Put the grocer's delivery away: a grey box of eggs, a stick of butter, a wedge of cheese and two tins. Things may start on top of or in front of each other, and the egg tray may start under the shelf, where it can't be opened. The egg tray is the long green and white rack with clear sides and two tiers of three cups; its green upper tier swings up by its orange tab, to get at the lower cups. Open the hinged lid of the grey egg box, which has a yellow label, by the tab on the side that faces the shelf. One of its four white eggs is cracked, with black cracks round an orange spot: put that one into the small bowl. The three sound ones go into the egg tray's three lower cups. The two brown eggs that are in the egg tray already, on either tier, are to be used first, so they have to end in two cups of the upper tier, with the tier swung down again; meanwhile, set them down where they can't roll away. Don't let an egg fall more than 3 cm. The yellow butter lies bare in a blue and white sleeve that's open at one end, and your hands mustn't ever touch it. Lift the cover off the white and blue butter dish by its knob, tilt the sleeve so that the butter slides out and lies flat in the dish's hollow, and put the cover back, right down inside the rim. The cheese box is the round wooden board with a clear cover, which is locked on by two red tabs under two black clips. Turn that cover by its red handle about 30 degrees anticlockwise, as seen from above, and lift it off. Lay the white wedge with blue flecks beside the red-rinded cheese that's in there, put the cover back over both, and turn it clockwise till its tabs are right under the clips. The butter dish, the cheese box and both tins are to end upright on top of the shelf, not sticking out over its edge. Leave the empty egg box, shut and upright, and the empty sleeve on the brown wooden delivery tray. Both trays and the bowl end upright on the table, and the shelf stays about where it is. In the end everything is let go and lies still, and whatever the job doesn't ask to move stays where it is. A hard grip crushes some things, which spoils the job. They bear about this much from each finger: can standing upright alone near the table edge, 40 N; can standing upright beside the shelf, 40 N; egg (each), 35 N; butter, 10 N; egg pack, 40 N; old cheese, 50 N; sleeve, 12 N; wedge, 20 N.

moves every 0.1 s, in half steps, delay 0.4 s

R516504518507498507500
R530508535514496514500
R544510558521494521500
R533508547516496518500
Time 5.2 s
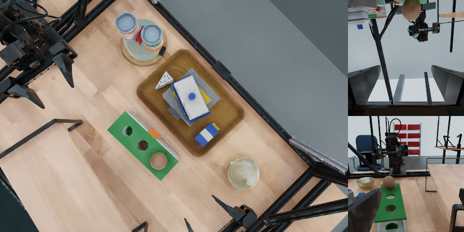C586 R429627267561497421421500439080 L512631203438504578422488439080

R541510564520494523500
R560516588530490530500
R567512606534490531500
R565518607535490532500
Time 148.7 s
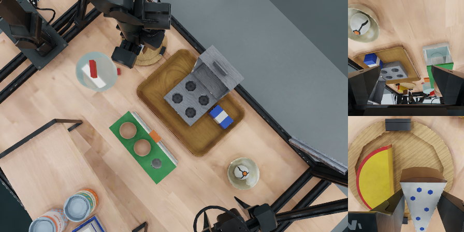C586 R470667314500600500462500408030 L527641201477587544410499457080

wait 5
R497516500504502504500
R496530501507504510500
R497538500504502507500
R501534499
R501526499
R500520500
R500510500500500500514
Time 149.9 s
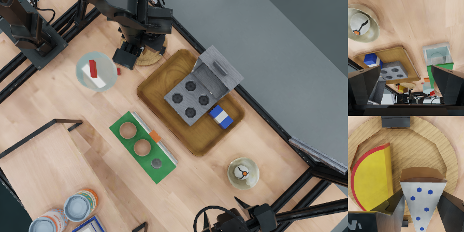C586 R469670314497600503461501408030 L527641201477587544410499457080

R501504499500500500507
hold
hold
hold
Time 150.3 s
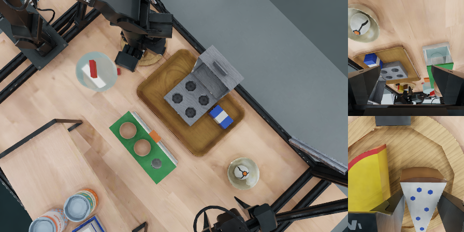C586 R469675315497600503461501408032 L527641201477587544410499457080

hold
hold
R499478501
R500454500
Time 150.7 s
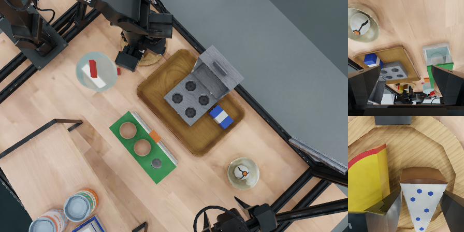C586 R469676315496600503461501408037 L527641201477587544410499457080

R496442499499506499500
R490444496496512499500
R469450480490534493500
R448454468484552487500
R425464453479566484500
R412470446477570483500
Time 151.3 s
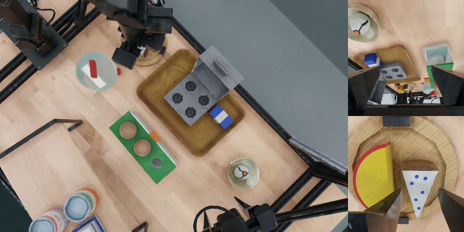C586 R469667314497600503459501409037 L527641201477587544410499457080

R407478444477574483504
R408484445477574483500
R418494449479566484500
R428502456483558486500
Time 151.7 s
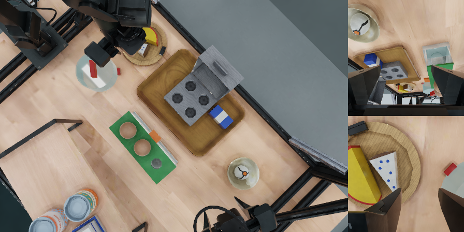C586 R457658308504599491429496429037 L527641201477587544410499457080

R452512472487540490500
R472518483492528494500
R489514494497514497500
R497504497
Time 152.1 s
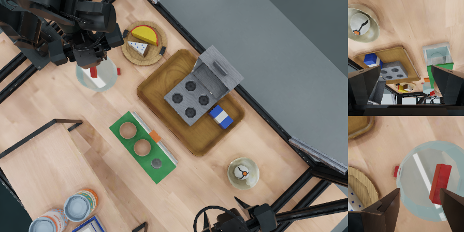C586 R440656297507596473404498471040 L527641201477587544410499457080

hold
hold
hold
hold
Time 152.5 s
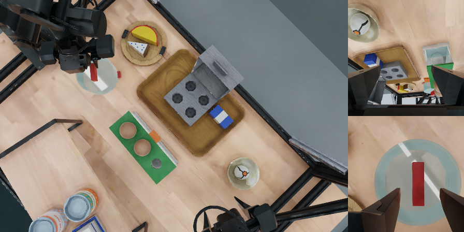C586 R435658294505594467401501488040 L527641201477587544410499457080

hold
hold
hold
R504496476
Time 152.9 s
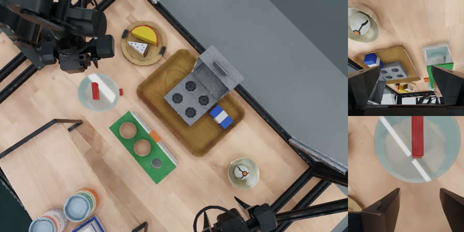C586 R435658294505594467401501488040 L527641201477587544410499457080

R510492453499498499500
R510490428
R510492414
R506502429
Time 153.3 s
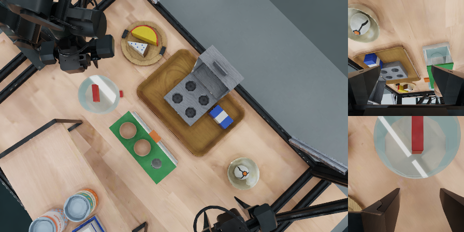C586 R435658294505594467401501488040 L527641201477587544410499457080

R504508450
R501508479
R500502494
hold
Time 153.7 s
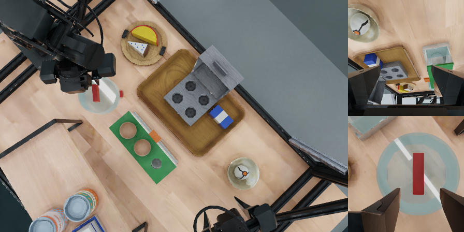C586 R437656281506594467401502488040 L527641201477587544410499457080

hold
hold
hold
R500514500499500501500
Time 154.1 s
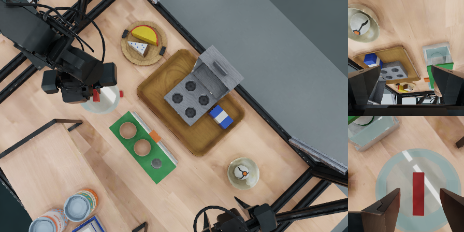C586 R438658275506594467401502487040 L527641201477587544410499457080

R501526499
R500532500
R500530500
R500524500
R499520499
R500510500500500500460
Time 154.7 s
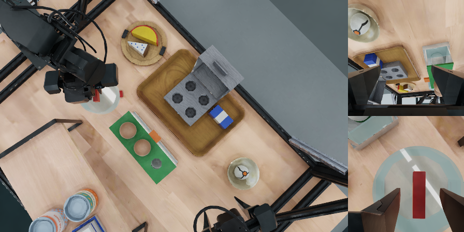C586 R438661276506594466401501487040 L527641201477587544410499457080

R499504501499500501460
R499502501501500501473
R500502500501500501487
R500502500500500500487
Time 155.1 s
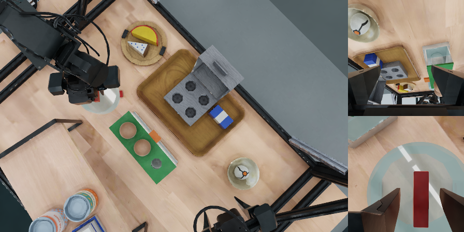C586 R438665275506594466401501487034 L527641201477587544410499457080

R500500500500500500487
R500484503
R501468504
R516456518
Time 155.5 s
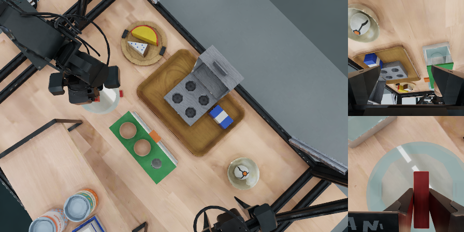C586 R438665275505594466401501487014 L527641201477587544410499457080

R527452532
R547454558
R560458576
R568466588500498500490
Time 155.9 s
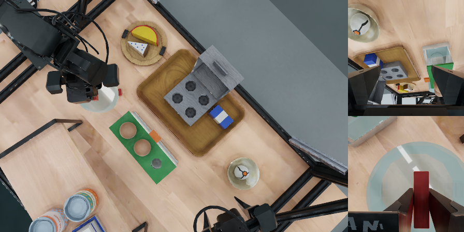C586 R438662277505594467401500487014 L527641201477587544410499457080

R571470590
R571476590
R572482592500500497490
R568490588
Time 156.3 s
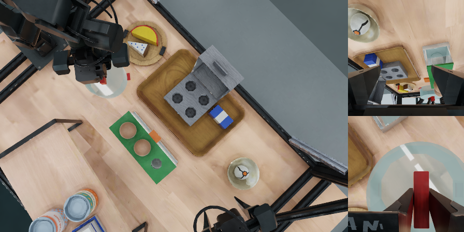C586 R448653289505594467401500486014 L527641201477587544410499457080

R565496582
R551508562
R540520548
R523526525
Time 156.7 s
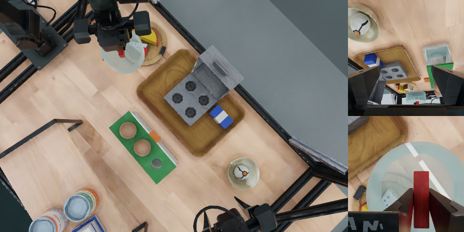C586 R462649307505594467401500485014 L527641201477587544410499457080

R514526514
R504514504
R501504501
hold
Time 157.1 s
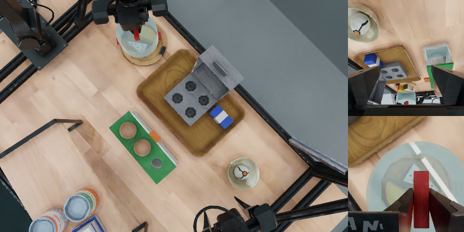C586 R471652319505594466401500485014 L527641201477587544410499457080

hold
hold
hold
R503514500
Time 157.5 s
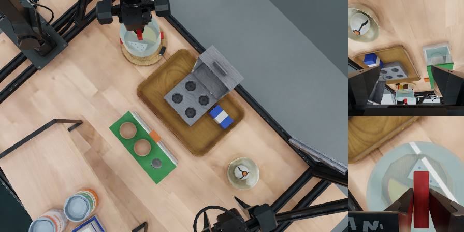C586 R472655320505594466401500486014 L527641201477587544410499457080

R504530499497498500490
R501538499
R500536500
R500524500
R500516497
R501508501
R500508503
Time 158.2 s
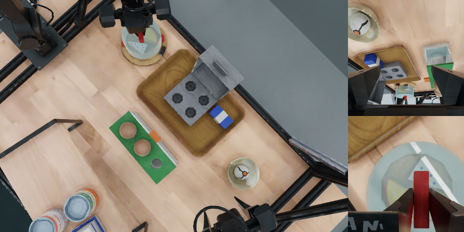C586 R472659320505594465401500485014 L527641201477587544410499457080

R496506501
R493508499
R499506499
R501506499
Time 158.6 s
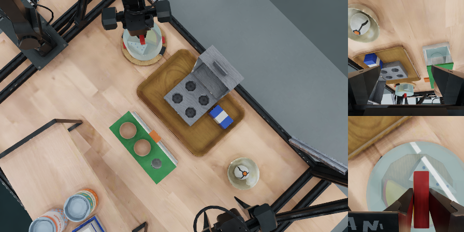C586 R472663320505594465401500485014 L527641201477587544410499457080

R500506500500514500490
R499504499500526500490
R497506500500544500490
R496504499501554501490
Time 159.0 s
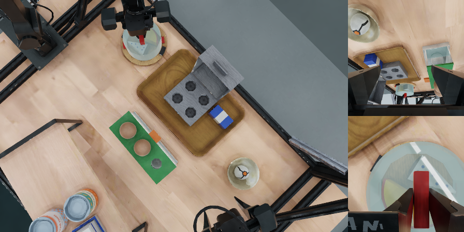C586 R472663320505594465401500485014 L527641201477587544410499457080

R496504501501560501490
R496504501503560500490
R496504501503556500490
R496504501501552501490
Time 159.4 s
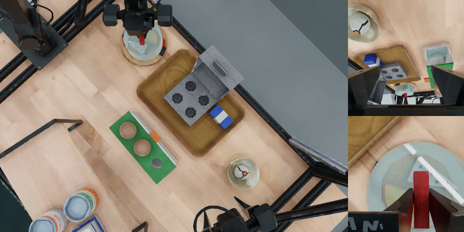C586 R472664320499593464400501506014 L527641201477587544410499457080

R497502500501540501490
R497504503501528501490
R497502500501514501490
R497504500
